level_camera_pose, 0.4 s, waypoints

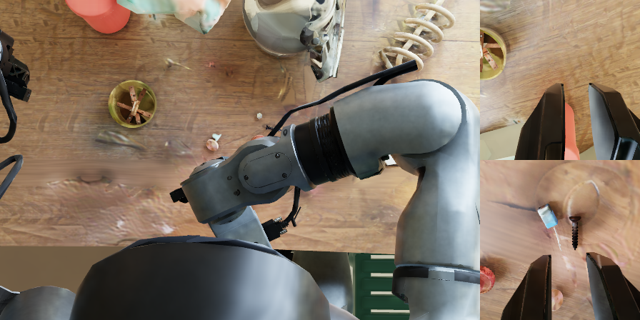R -28 662 -8, -1 100 -1, -92 -1 -40, 18. L -249 563 115, 0 100 -1, -93 0 36, 14. Camera 705, -1 100 4, 100 1 0
R493665248499600499408499460018 L438641279500600499407500536014

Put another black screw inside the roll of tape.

R492666248500600500408500460018 L438641279499600499407500536014
